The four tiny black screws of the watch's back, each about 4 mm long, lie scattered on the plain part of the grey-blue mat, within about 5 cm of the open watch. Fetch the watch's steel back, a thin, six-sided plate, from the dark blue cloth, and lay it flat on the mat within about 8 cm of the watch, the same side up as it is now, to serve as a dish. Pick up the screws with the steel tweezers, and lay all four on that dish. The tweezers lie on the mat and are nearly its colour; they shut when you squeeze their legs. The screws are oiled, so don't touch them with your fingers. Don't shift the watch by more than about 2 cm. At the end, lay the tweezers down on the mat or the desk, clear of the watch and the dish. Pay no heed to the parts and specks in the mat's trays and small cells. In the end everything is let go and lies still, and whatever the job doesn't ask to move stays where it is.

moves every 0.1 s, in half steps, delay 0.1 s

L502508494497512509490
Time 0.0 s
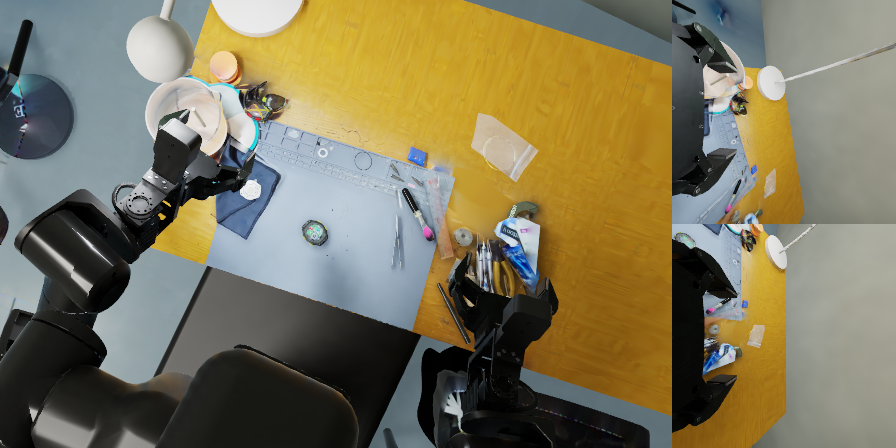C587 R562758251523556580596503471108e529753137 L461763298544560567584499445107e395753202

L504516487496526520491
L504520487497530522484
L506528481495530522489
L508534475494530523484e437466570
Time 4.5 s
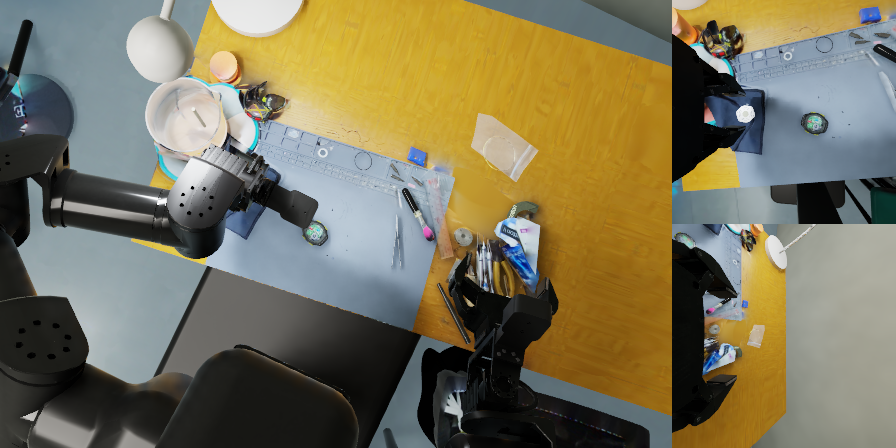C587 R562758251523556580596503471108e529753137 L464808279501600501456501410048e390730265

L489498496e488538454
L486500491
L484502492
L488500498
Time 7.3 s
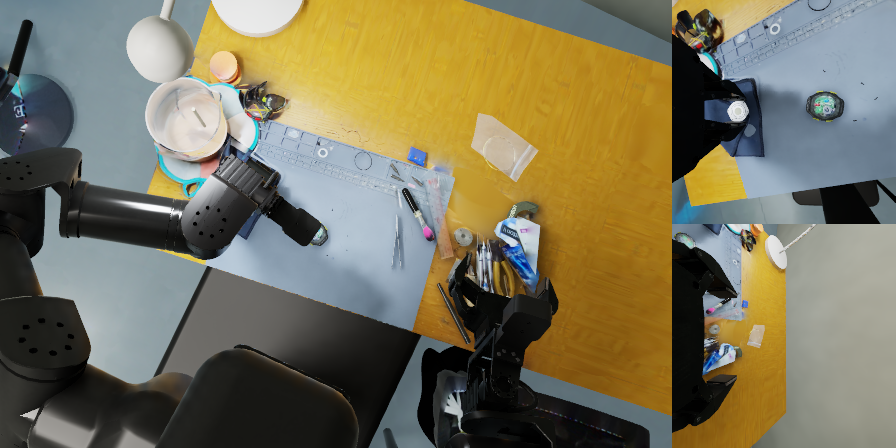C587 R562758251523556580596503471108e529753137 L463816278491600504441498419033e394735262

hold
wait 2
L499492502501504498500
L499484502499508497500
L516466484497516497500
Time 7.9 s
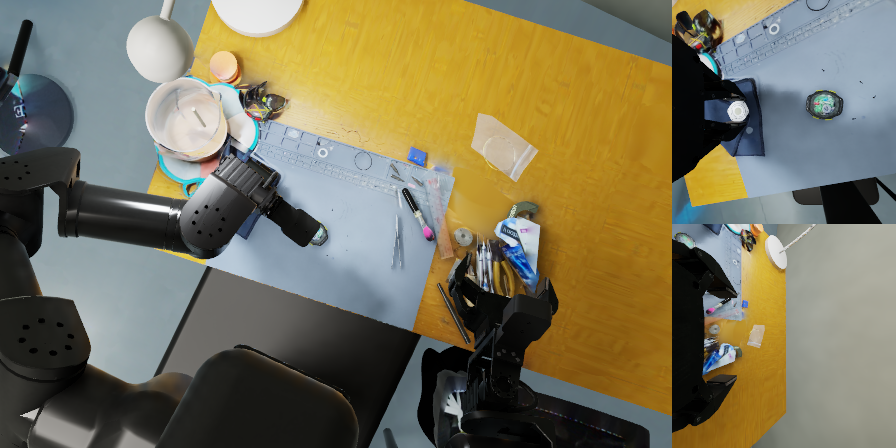C587 R562758251523556580596503471108e529753137 L462816278492600504439498420033e393734263

L535454470498522493500
L546474456498522493500
L542498455497518495500
L542508457497514497500
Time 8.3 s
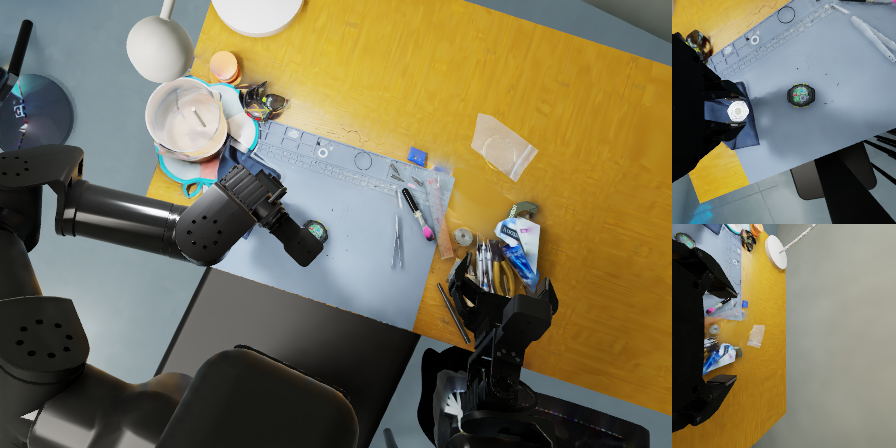C587 R562758251523556580596503471108e529753137 L469810271496600503429499429033e394734264

L531506468497510497500
L521514480497512497500
L514520490499512496500
L508520490499510497500
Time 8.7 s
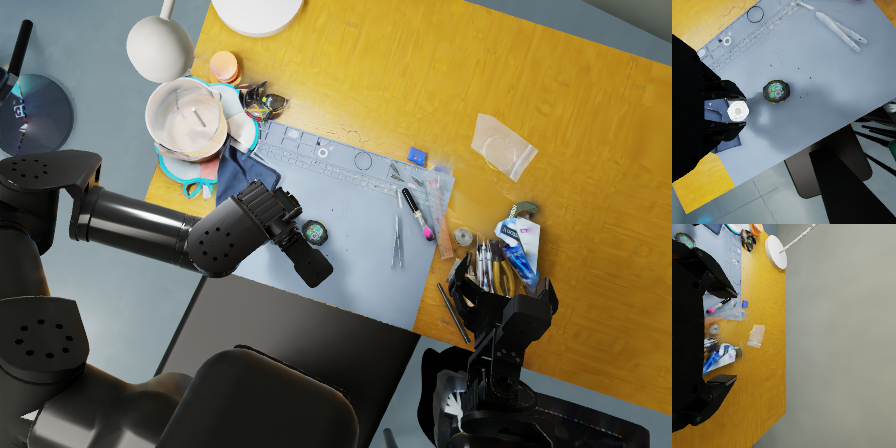C587 R562758251523556580596503471108e529753137 L475812266499600501423500436033e397736263

L506516489498508499500
L506512494499506497500
L504510493499506497500
L501510496
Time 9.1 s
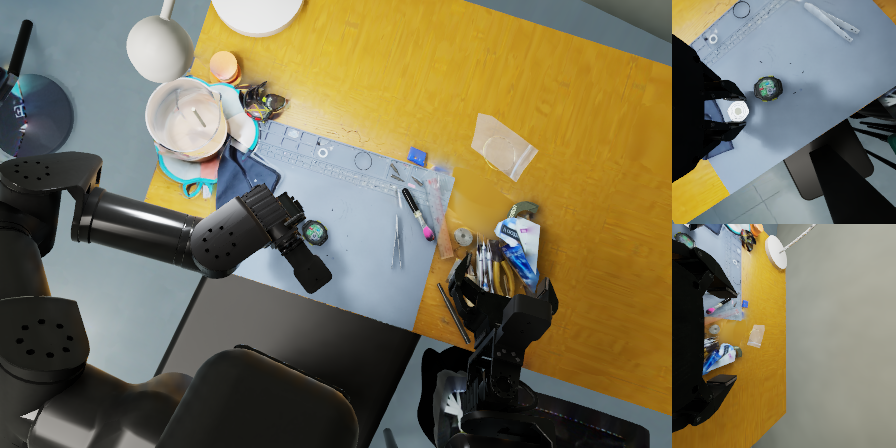C587 R562758251523556580596503471108e529753137 L476815264500600500420500441033e398737263

L500512500
L500510500
L501508498
L501508498
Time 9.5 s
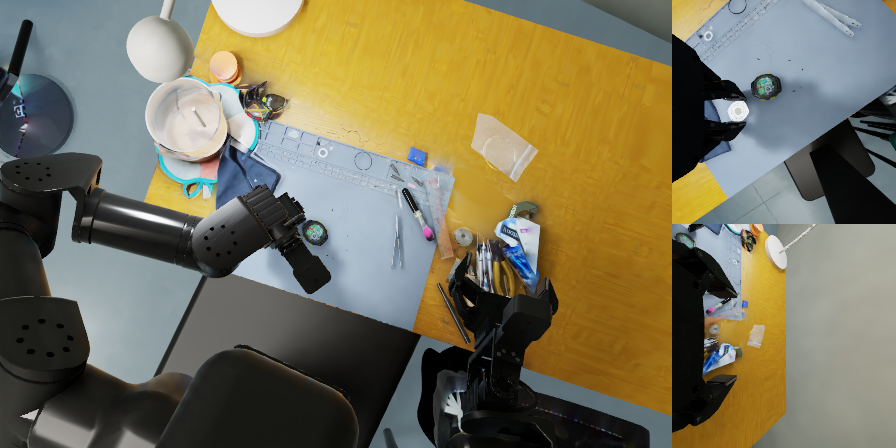C587 R562758251523556580596503471108e529753137 L476817264500600500419500441033e398737263

L501506498
L501504498
L501504498
L501504498
L501504498
L501504498
L501504498
L501504498
L501504498
L501504498
L501504498
L501504498
L501504498
L500502500500500500514
L500498500500500500512
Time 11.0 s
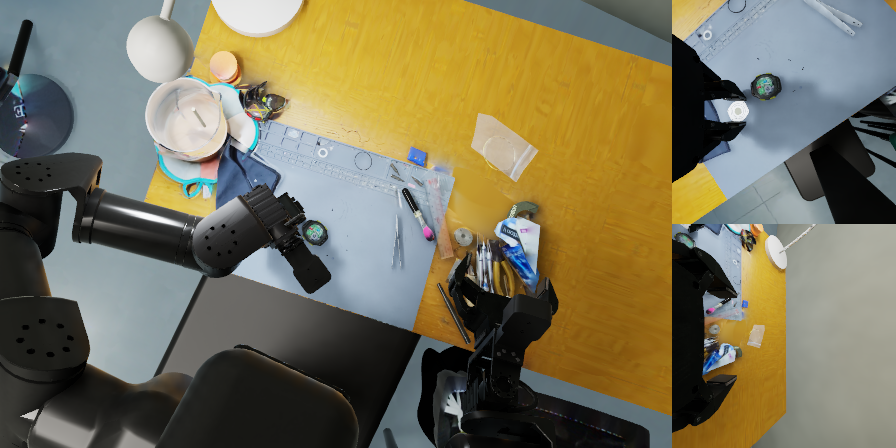C587 R562758251523556580596503471108e529753137 L476818264500600500419500441035e398737262

L500492500500500500509
L500486500
L515462501500512500500
L527438502500524500500
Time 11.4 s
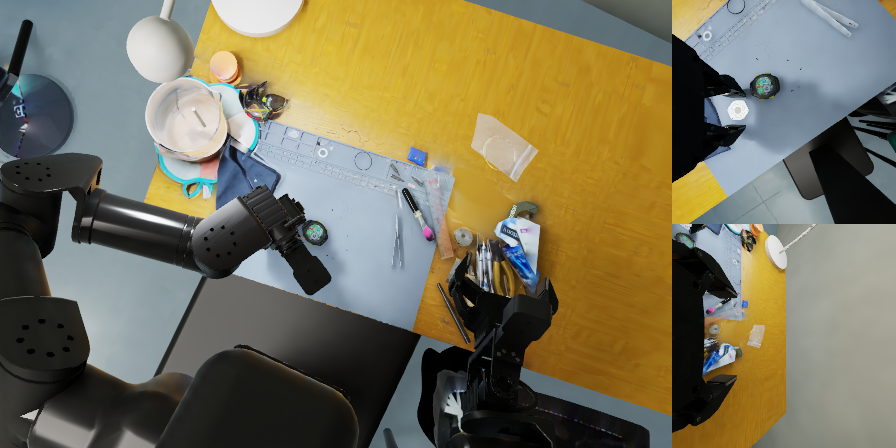C587 R562758251523556580596503471108e529753137 L477816263500600499418499443045e398737263

L551444504503526497500
L565464500503522499500
L571474496501520498500
L571482500503518499493
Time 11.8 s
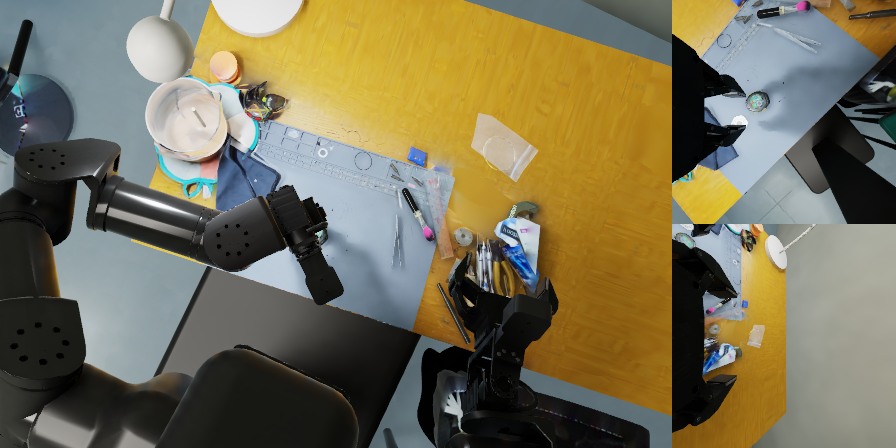C587 R562758251523556580596503471108e529753137 L487807262500600499409500457045e405735268

L572490498502520501493
L573492497500520500495
L570498500503518499492
L572502498503518499493
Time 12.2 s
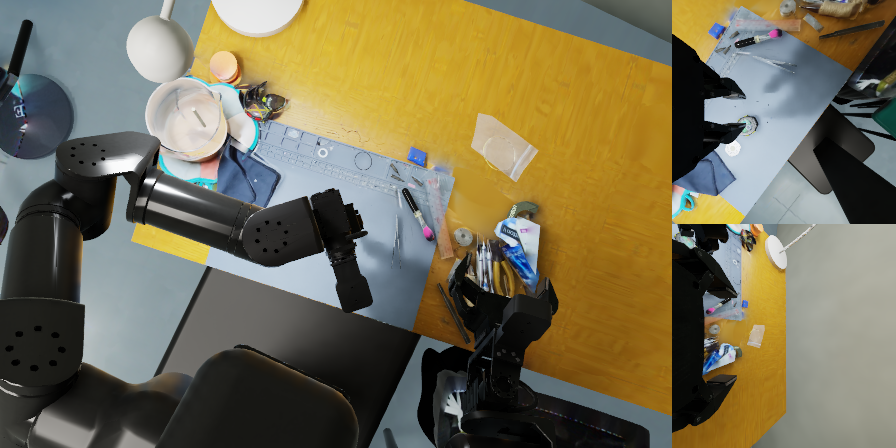C587 R562758251523556580596503471108e529753137 L499806260500600499405499469039e417736270

L571504496500520500500e571486509
L570506500503518499493e569484508
L559506505504516499494
L549506499502514501495
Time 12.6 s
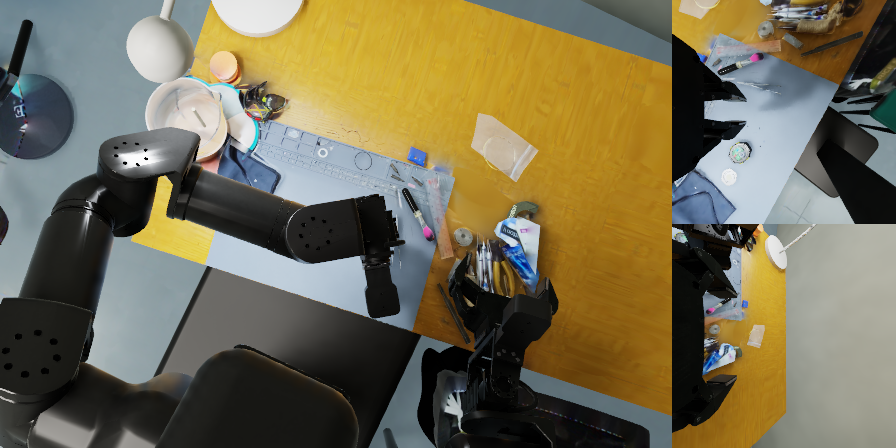C587 R562758251523556580596503471108e529753137 L515807259500600499401500484029e432734270

L541504503502512501500
L528502503500508500500
L522504503501508498500
L520506504503508499500
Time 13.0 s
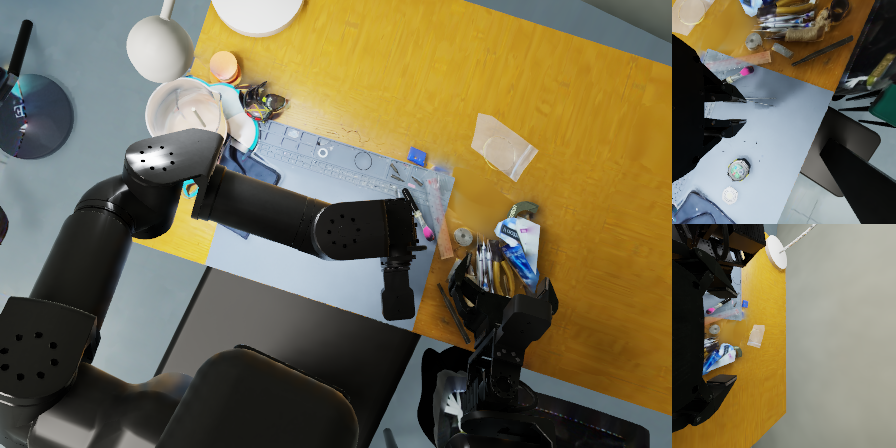C587 R562758251523556580596503471108e529753137 L522809258500600499400500492026e439733270

L518504502502508501500
L516504503500508500500
L513502504501506498500
L511502504502506501500
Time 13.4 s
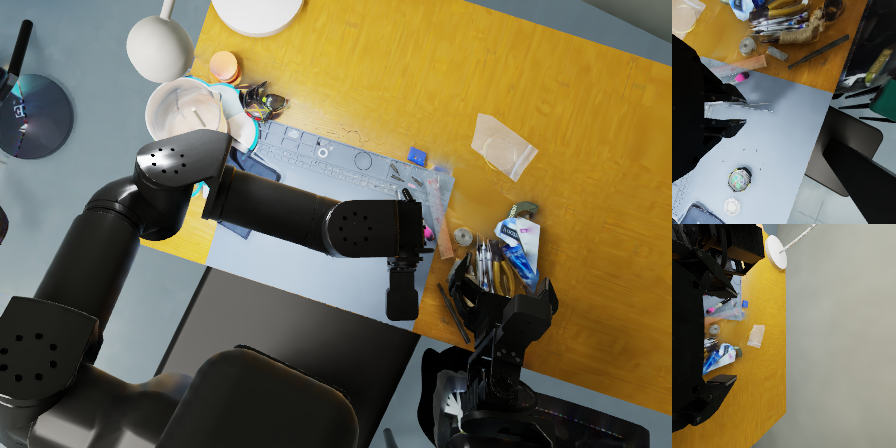C587 R562758251523556580596503471108e529753137 L525810258500600499400500498026e443732269

L515502501502508501500
L514502502501506498500
L507500504
L503498505
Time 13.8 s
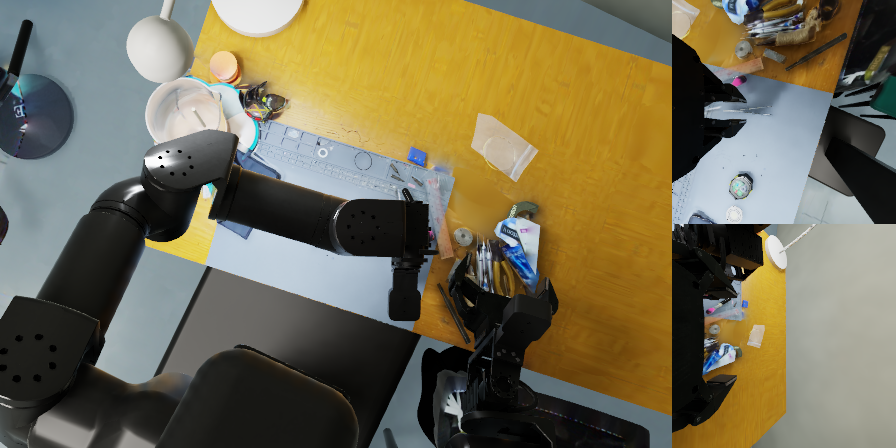C587 R562758251523556580596503471108e529753137 L527811258500600499400500502026e445732269

L503496503
L503496503
L503496503
L501496503
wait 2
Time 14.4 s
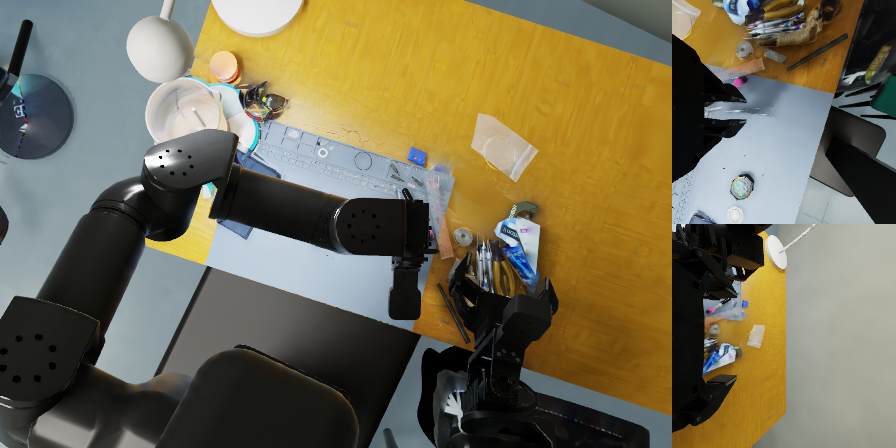C587 R562758251523556580596503471108e529753137 L527811258500600500400500502026e445732269

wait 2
L499510502
L499518502
L498520499
L499518496499500502500
L499516497
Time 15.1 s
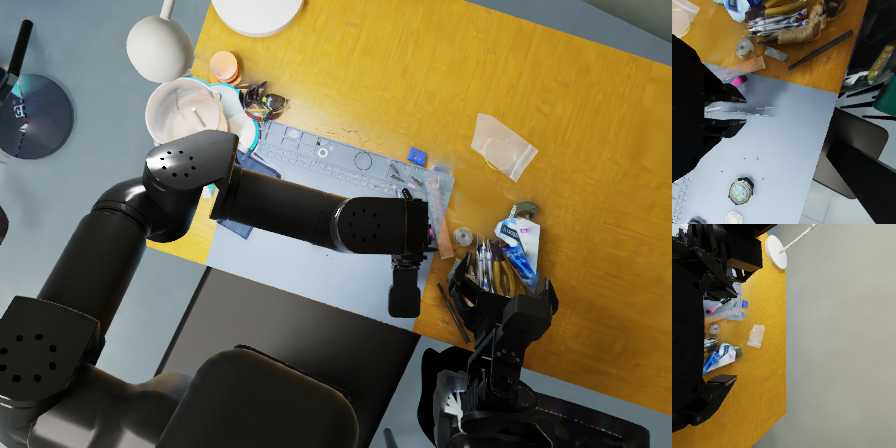C587 R562758251523556580596503471108e529753137 L528813259501600500400501502026e445732268

L499516496
L497514495
L497512495
L499512496
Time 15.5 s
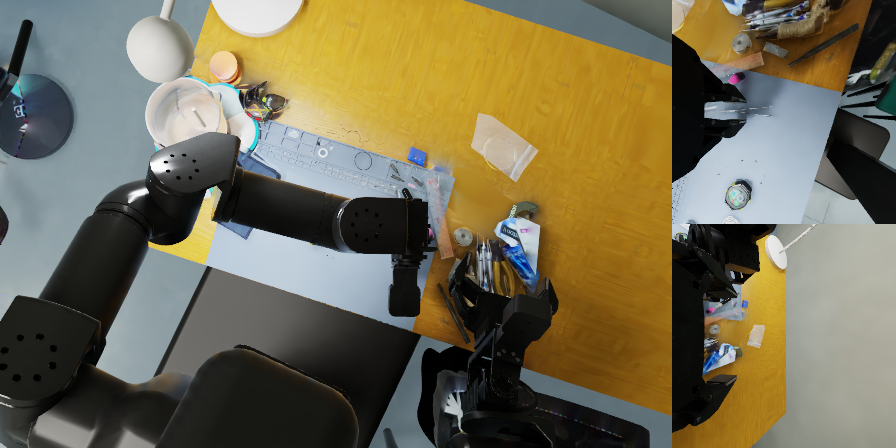C587 R562758251523556580596503471108e529753137 L527816259500600500400500502026e446733267

L499508496500500500482
L500504494500500500482
L499504496500500500489
L499504496
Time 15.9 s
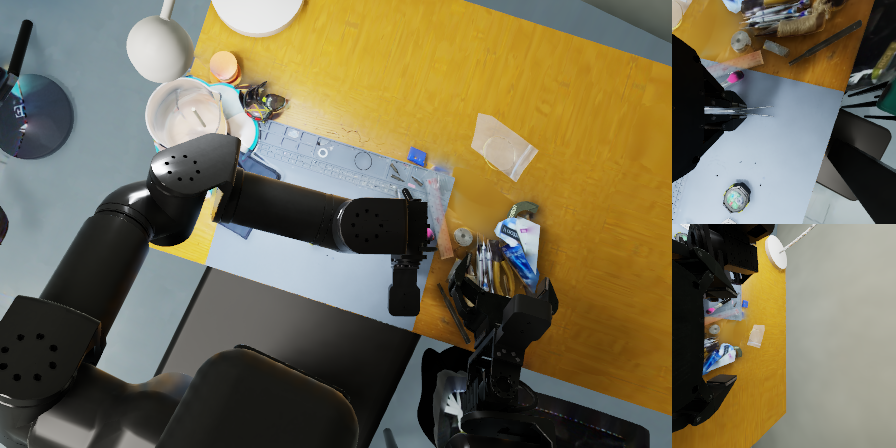C587 R562758251523556580596503471108e529753137 L528817259500600500400500501009e446733267

L500502494
L500502494
L499502496
hold
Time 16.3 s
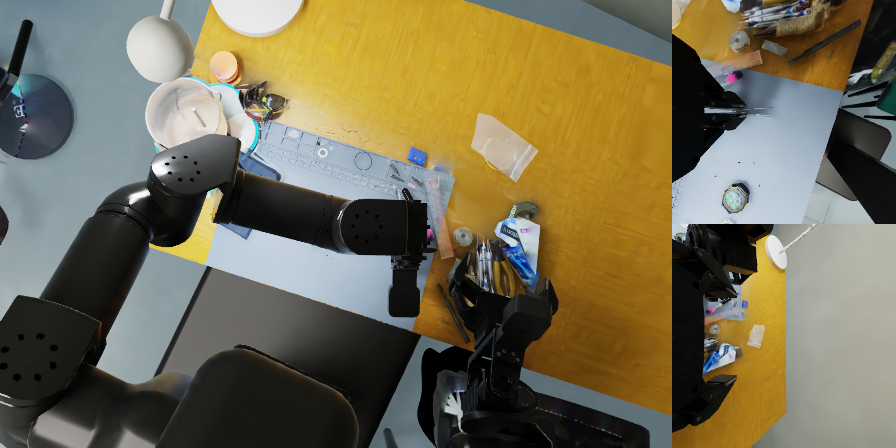C587 R562758251523556580596503471108e529753137 L528817259500600500400500501008e446733267

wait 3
L496492499504492501500
L492482499510486501500
L468482513510486501500
L446486529510486501500
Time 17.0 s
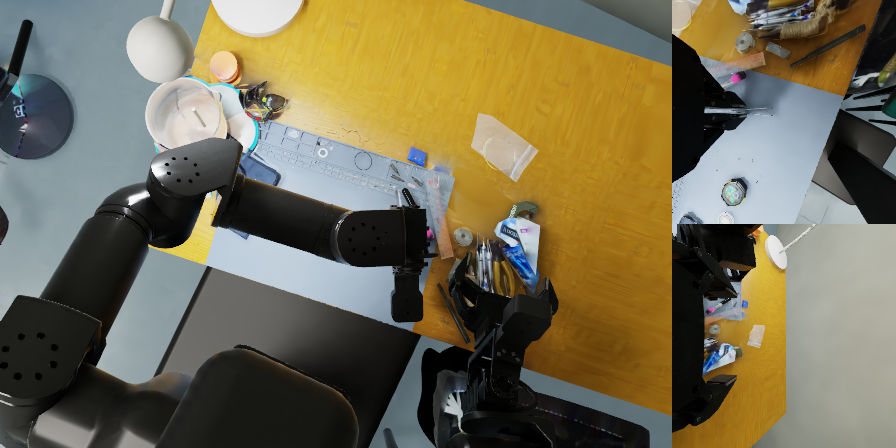C587 R562758251523556580596503471108e529753137 L526815259500600505400500495008e445734267

L447492533508488501500
L449494527506492502500
L447496533506492502500
L449498534506492502500
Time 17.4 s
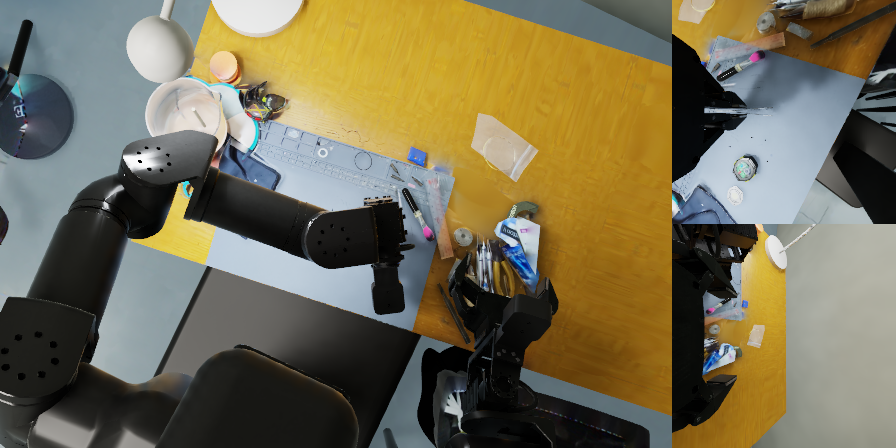C587 R562758251523556580596503471108e529753137 L516813265498599511401500487008e436734270

L458498526506494502500
L469498517504496501500
L475500513504494499500
L479500514504494499500
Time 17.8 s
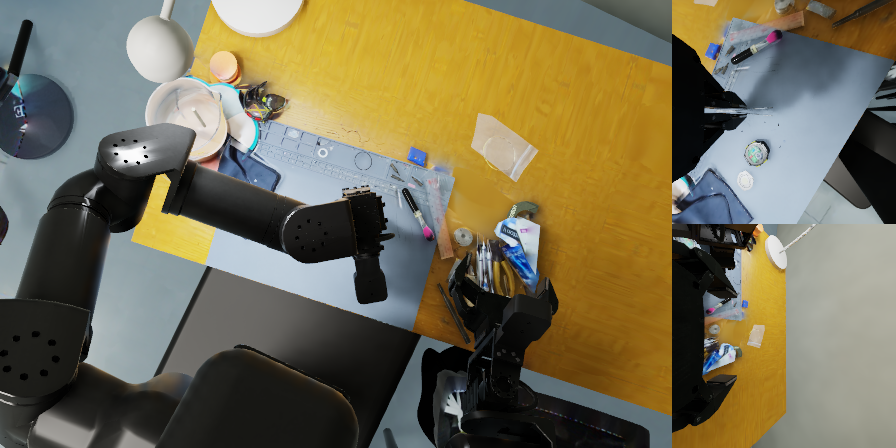C587 R562758251523556580596503471108e529753137 L508813270497599514401500483008e429733272

L480502510504496501500
L484502511504496501500
L485502508502496501500
L485500508502496501500
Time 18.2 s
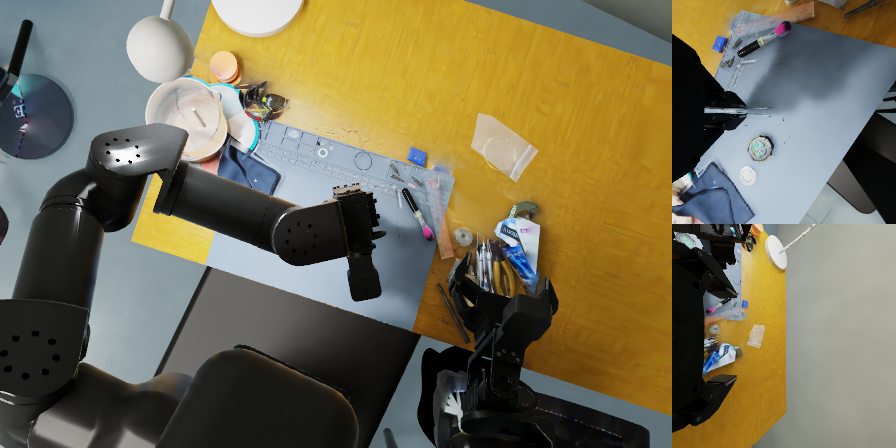C587 R562758251523556580596503471108e529753137 L505813271497599517402500480008e426733272

L485500508502496501500
L485502508504496501500
L489502507
L492500504
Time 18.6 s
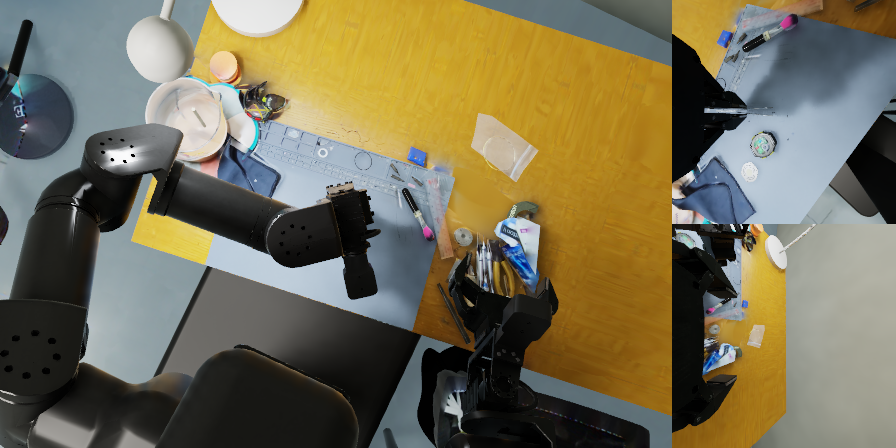C587 R562758251523556580596503471108e529753137 L503813272496598519402501478008e425733272

L496500505
L497500503
hold
L499500504
L499500504
hold
L499502504
L501504504
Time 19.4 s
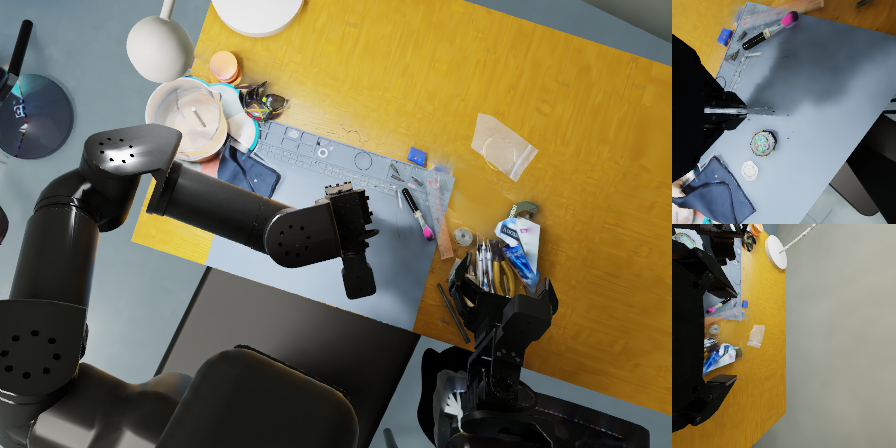C587 R562758251523556580596503471108e529753137 L502813273496598519403500478008e424733272

L501506503
L503506499
L503506497
L504508495
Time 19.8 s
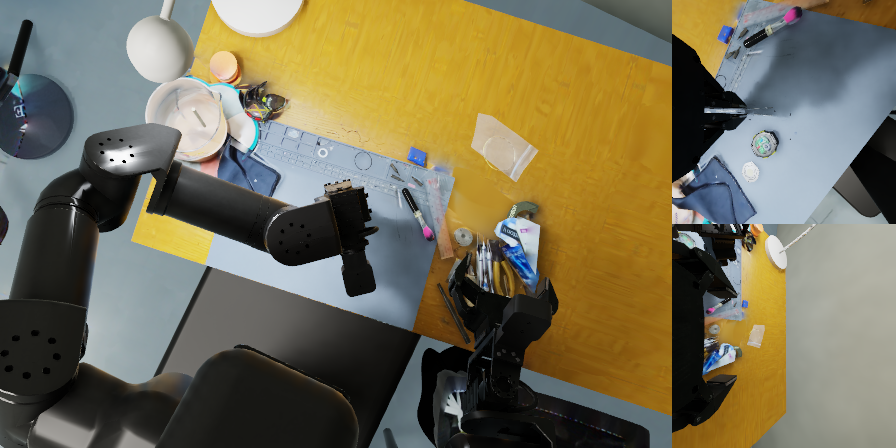C587 R562758251523556580596503471108e529753137 L502814274496598519403500477008e424733272

L504506495498500499491
L502502494498500499491
L503500497
L503500497
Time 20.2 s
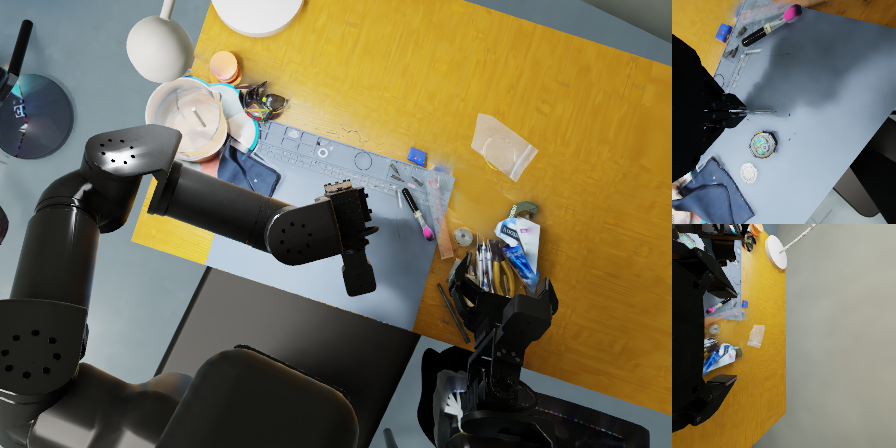C587 R562758251523556580596503471108e529753137 L502815274496598519403500477003e425734272

L503500497
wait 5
L500500500490500499497
L499500502478500495497
L494500519482498496497
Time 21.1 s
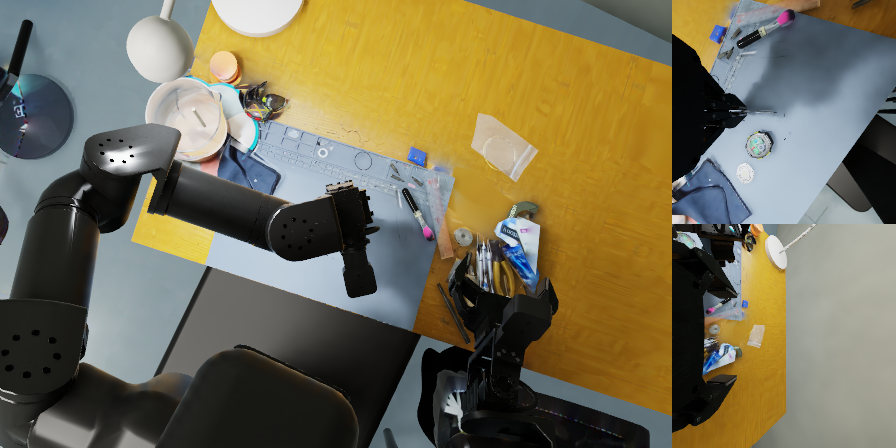C587 R562758251523556580596503471108e529753137 L503815272497599512402500478003e424733272

L492502525488498498497
L494504519491500497497
L493502521492498498497
L494502519494498498497
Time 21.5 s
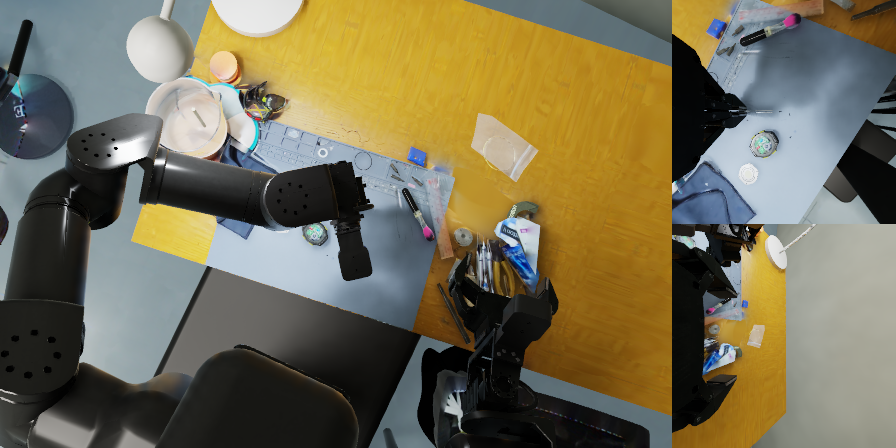C587 R562758251523556580596503471108e529753137 L502816274500600502402500478003e421732273

L498502514
L497506509
L498506506
L499504504
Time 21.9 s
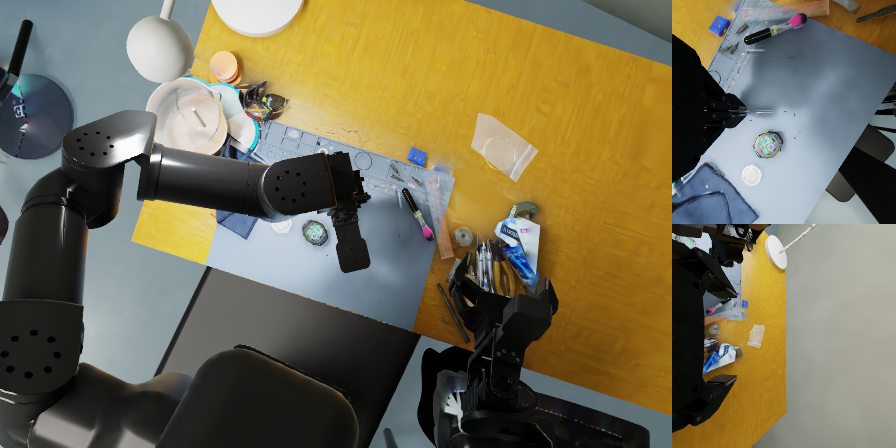C587 R562758251523556580596503471108e529753137 L502817276501600500403501477003e420732273

L499502502499500502514
L497502501499500502506
hold
hold
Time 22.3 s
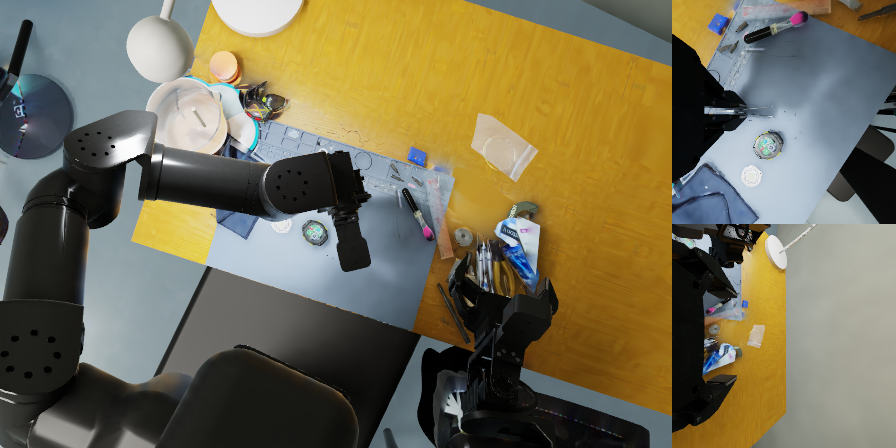C587 R562758251523556580596503471108e529753137 L502817276500600499403500477010e421732273

hold
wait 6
L500488500510498501500
L498478499520496504500
L504482480516498503500
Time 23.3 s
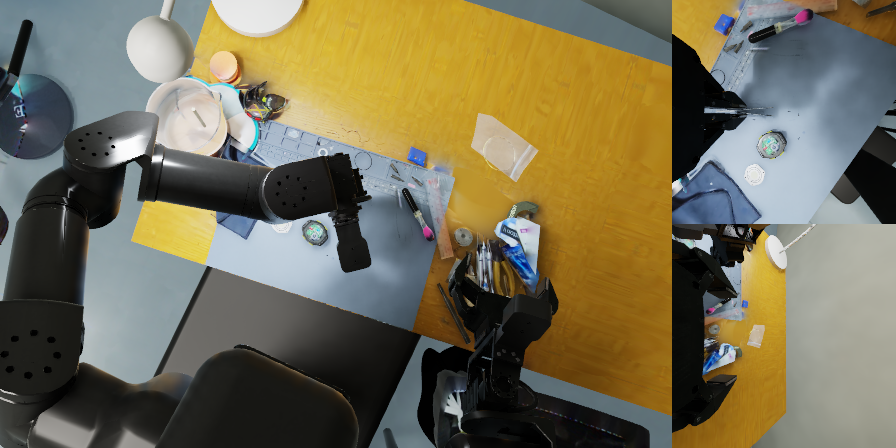C587 R562758251523556580596503471108e529753137 L501816277498600505403500476008e421732273

L509492473508500501500
L508496475506500502500
L505498478
L505500478502500501500
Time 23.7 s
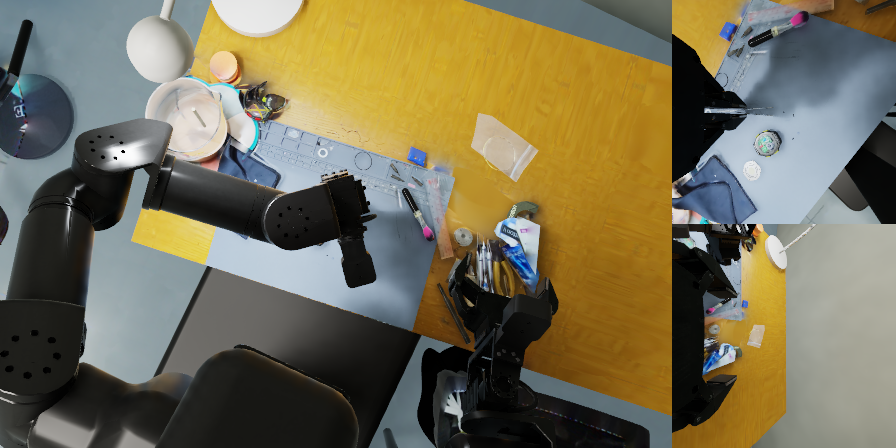C587 R562758251523556580596503471108e529753137 L501814275496599513403500474008e423733273

L504500482504500499500
L505500478504500501500
L503500478504500501500
L503500484
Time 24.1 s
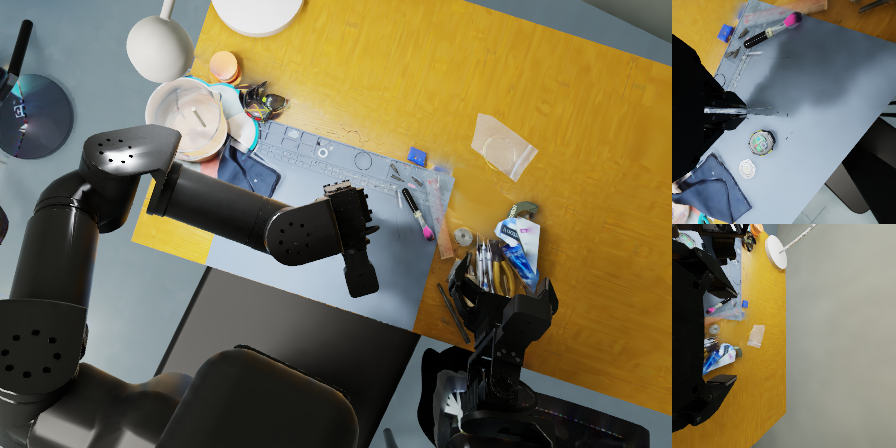C587 R562758251523556580596503471108e529753137 L502813272495598517404500474008e424734272

L501502490
L502500494
L502500494
L502500494
L502500494
L501502496
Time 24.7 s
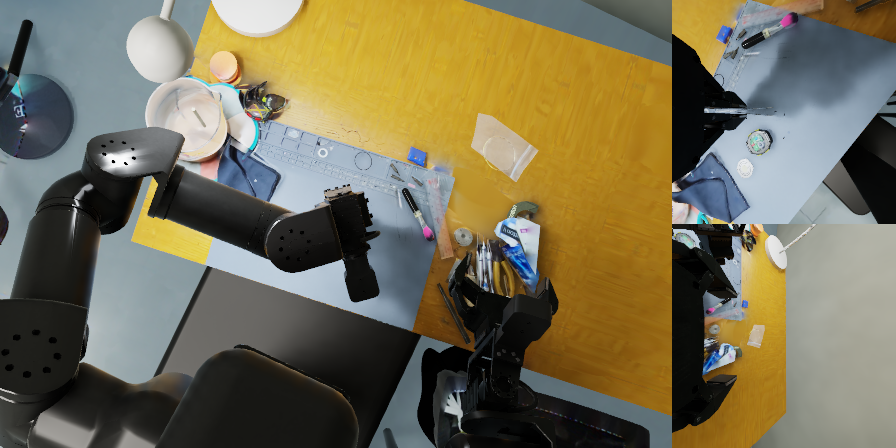C587 R562758251523556580596503471108e529753137 L502813271495598517403500474008e425734271

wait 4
L501502498
L501504498
L500506500
L499508502
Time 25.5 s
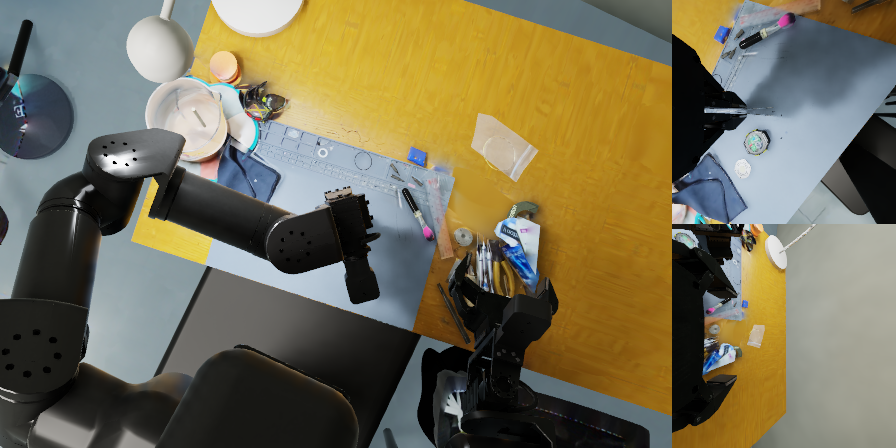C587 R562758251523556580596503471108e529753137 L502814270496598517403500474008e425734271

L500508500
L498508499
L499506497498500499491
L498504499500500500491
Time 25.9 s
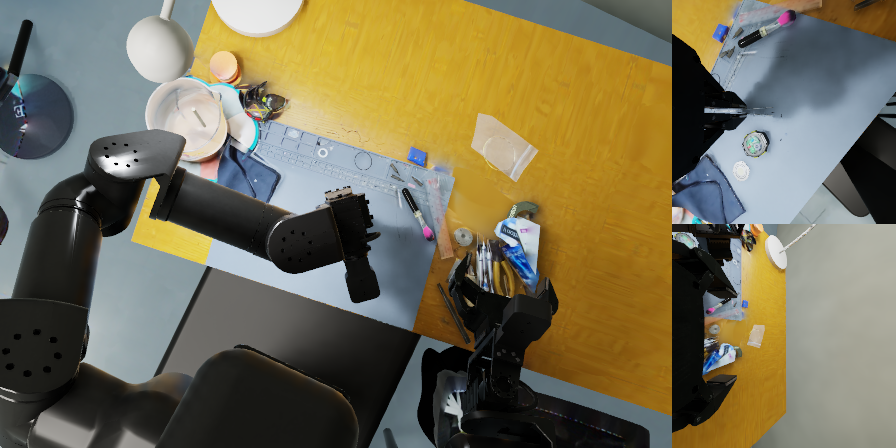C587 R562758251523556580596503471108e529753137 L503815270496598517403500474007e425735271

L497502501499500502495
L497502501499500502495
L497500501500500500495
hold
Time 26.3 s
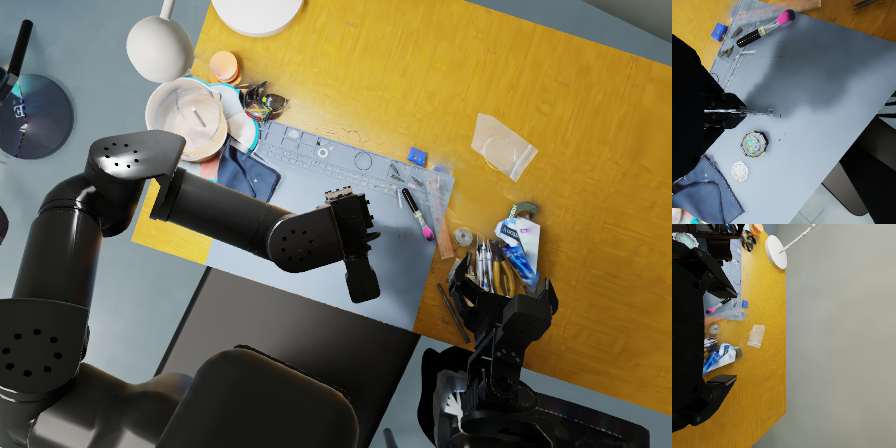C587 R562758251523556580596503471108e529753137 L503815270496599516404500474005e425734271

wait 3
L506498502496516501495
L515494505491530501495
L503478537492532499495
L486468561494532500495
L463478568496528501495
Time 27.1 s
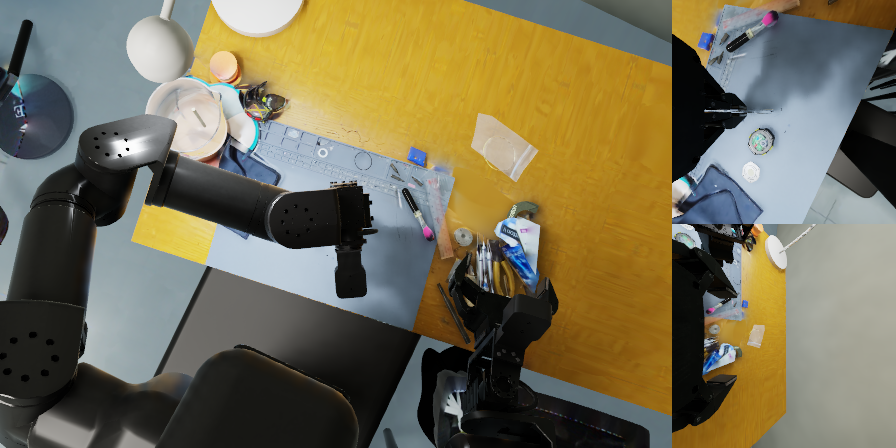C587 R562758251523556580596503471108e529753137 L502814272498599510400498495005e423730274

L452490558494526498495
L449498546496520501495
L452504518496520501495
L456506492496520501495
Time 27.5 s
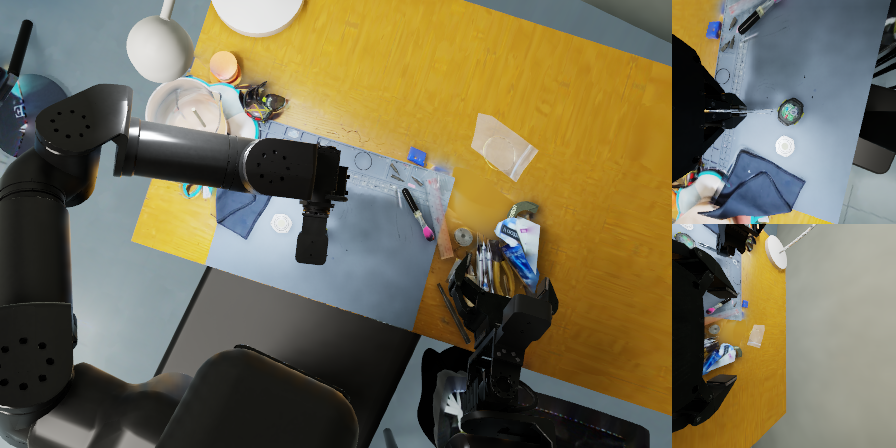C587 R562758251523556580596503471108e529753137 L493812281499600506401499513005e415722279

L457508484496516501495
L469504486496514499495
L481502494498508499495
L490502492498510499495
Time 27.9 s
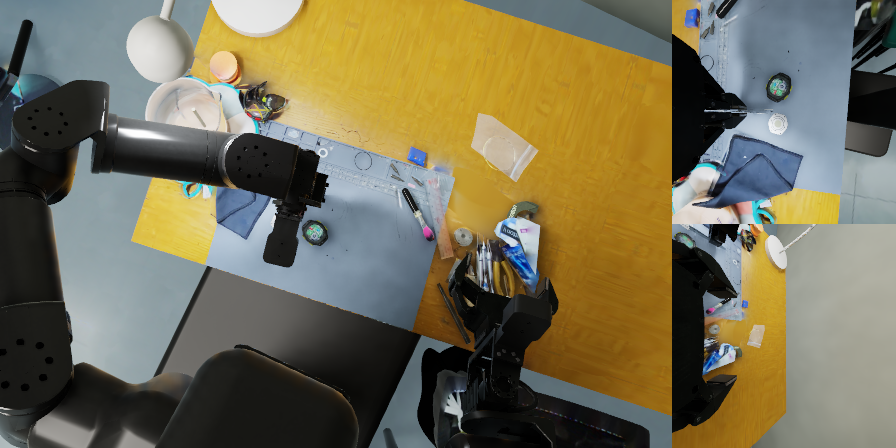C587 R562758251523556580596503471108e529753137 L485814279499600503403499524005e409720280

L491502489496514499495
L490504491496514501495
L494504494497510501495
L496502494500508500495
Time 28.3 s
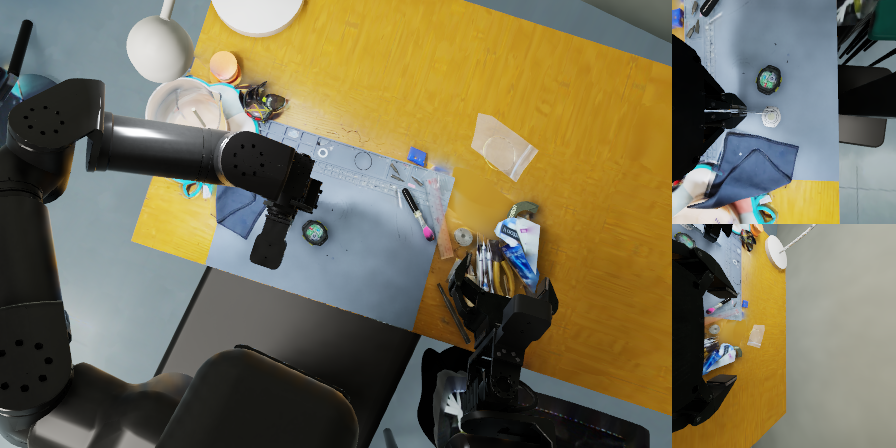C587 R562758251523556580596503471108e529753137 L482815276499600500405499533005e408720280

L498502493498510499495
L499500496498506499495
L501502503
L504504501
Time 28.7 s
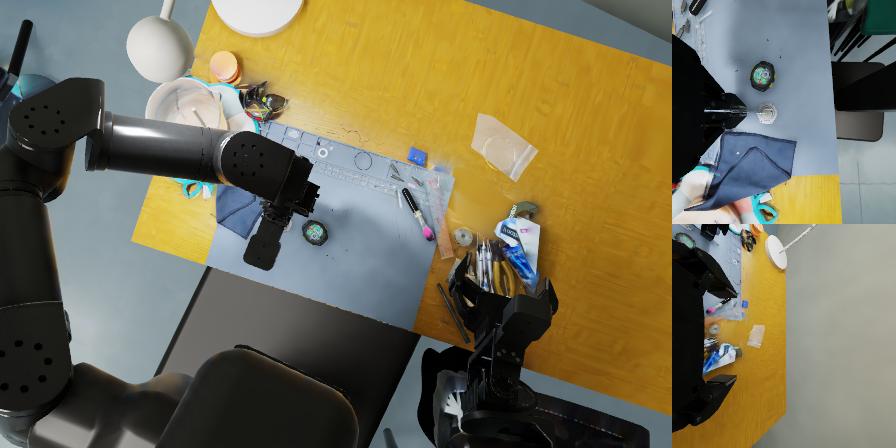C587 R562758251523556580596503471108e529753137 L481816275499600499407500537005e408719280

L504504501
L504504499
L503502499501500498514
hold
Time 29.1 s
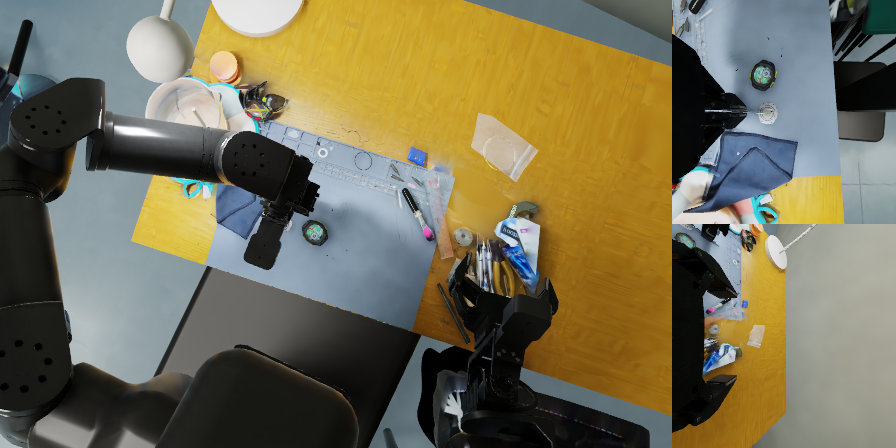C587 R562758251523556580596503471108e529753137 L482817275499600499407500537006e408719280

hold
L503500499500500500494
L503500499500500500491
L503500499500500500493
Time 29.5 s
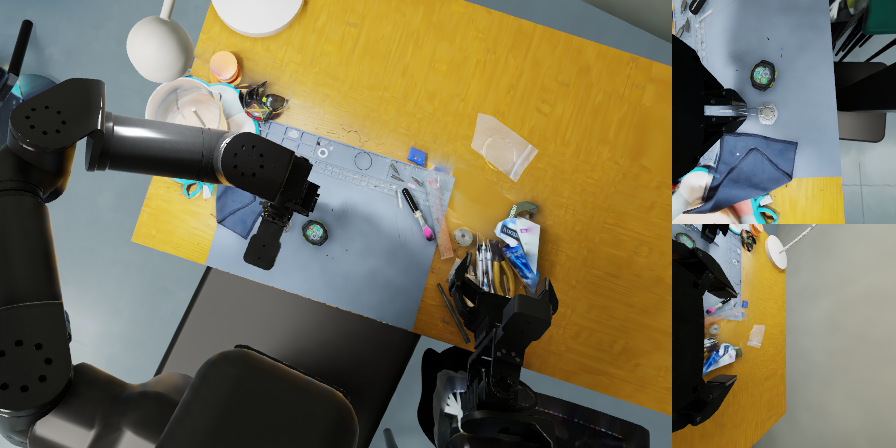C587 R562758251523556580596503471108e529753137 L482817275500600499407500537012e408720280

hold
hold
hold
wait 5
L499500502500500500492
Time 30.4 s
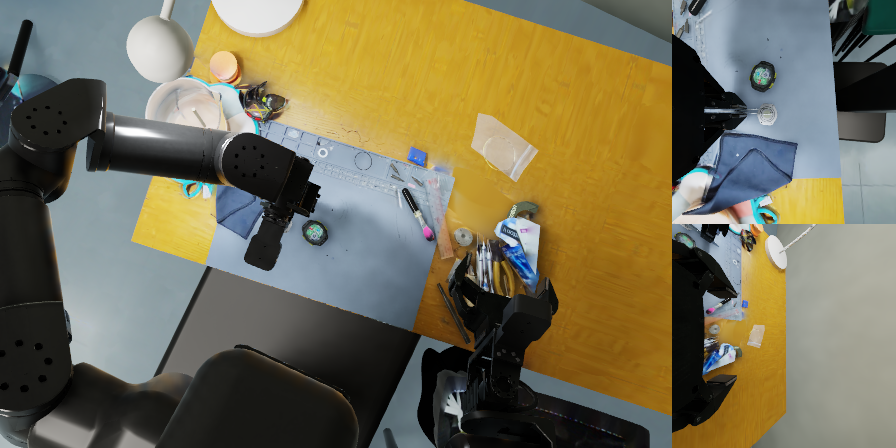C587 R562758251523556580596503471108e529753137 L482817275500600499407500537007e408720280

L499500502500500500492
L500500500500500500495
L500500500500500500495
L500500500500500500495
L500500500500500500514
hold
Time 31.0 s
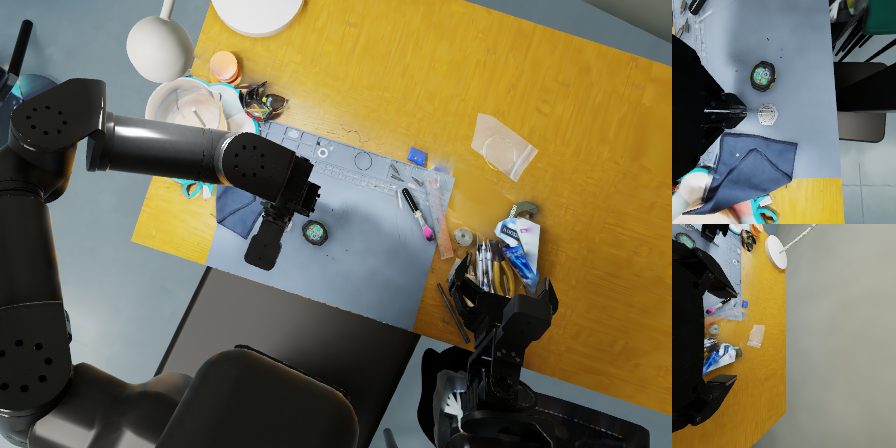C587 R562758251523556580596503471108e529753137 L482817275500600499407500537005e408720280

hold
L500500500500500500494
L500500500500500500491
L500500500500500500494
